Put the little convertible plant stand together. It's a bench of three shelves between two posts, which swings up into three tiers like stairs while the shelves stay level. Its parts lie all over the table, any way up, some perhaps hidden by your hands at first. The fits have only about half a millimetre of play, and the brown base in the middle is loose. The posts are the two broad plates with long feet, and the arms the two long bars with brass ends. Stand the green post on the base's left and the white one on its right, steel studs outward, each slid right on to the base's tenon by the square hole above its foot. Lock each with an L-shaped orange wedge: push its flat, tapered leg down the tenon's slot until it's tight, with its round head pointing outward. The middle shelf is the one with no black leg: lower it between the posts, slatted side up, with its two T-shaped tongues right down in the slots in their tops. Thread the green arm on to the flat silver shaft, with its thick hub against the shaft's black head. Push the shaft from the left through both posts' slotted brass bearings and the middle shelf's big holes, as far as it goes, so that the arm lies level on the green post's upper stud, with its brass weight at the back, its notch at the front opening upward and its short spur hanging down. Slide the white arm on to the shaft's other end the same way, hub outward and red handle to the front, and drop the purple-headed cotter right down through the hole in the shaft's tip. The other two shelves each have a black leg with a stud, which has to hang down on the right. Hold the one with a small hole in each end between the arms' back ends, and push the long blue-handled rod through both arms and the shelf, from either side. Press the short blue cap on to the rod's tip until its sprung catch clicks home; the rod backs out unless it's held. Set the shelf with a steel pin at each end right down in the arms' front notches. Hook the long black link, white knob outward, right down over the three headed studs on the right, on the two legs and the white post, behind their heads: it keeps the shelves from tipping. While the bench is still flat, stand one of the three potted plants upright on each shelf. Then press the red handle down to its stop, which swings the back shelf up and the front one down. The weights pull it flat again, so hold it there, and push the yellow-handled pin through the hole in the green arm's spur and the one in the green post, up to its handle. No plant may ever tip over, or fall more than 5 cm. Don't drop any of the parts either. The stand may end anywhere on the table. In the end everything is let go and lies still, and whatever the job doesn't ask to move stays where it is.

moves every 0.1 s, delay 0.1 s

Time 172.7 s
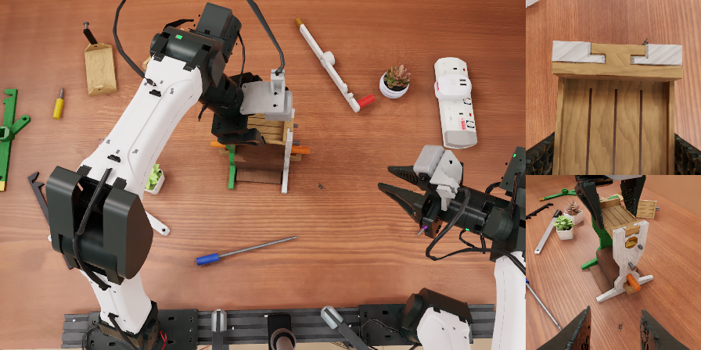C573 R542662300422541547552501586029 L496681328550586493490498401061

L489534495493499510490
L492525497495499507490
L495516498498499504490
L497507499500499502490
L500498500502499499490
hold
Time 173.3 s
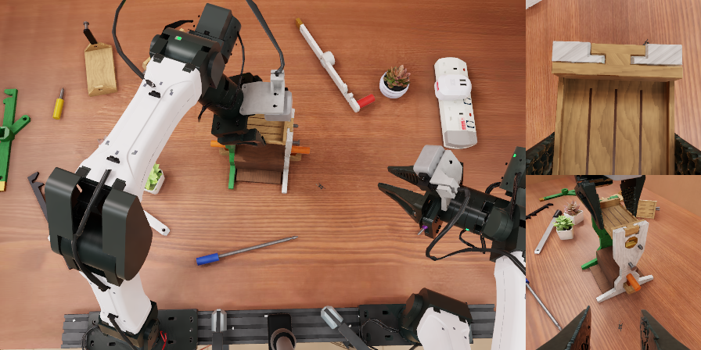C573 R542662300422541547552501586029 L496681328550586494490499401061

hold
hold
hold
L499499500501499500517
L499499500501499500517
L499499500502499500515
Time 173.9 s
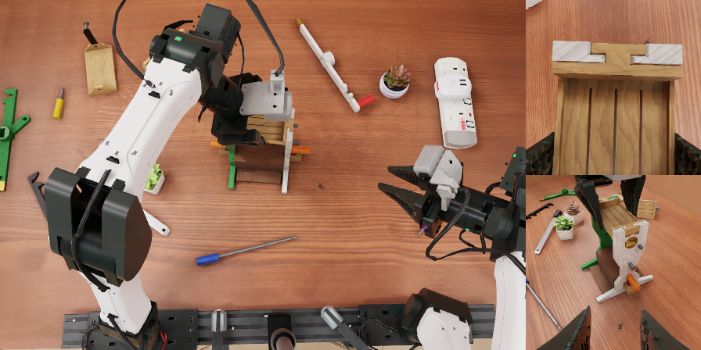C573 R542662300422541547552501586029 L495682328550587494490499401077

L502496500
L503494499
L503492499
L505490500
L505488502502501498500
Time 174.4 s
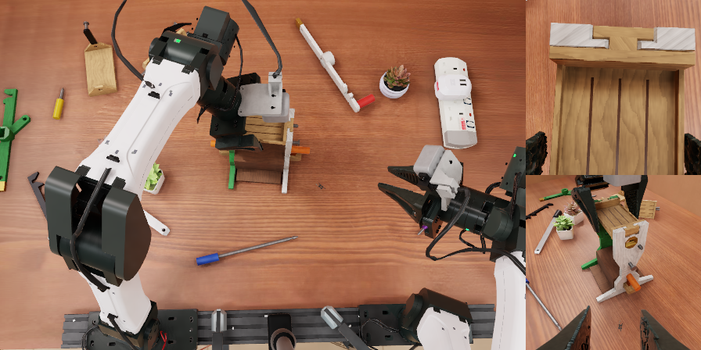C573 R542662300422541547552501586029 L495683329549587495490499400077

L499480504
L494471506502501498500
L485462510501500497500
L475460513500499497500
L468469512501495497500
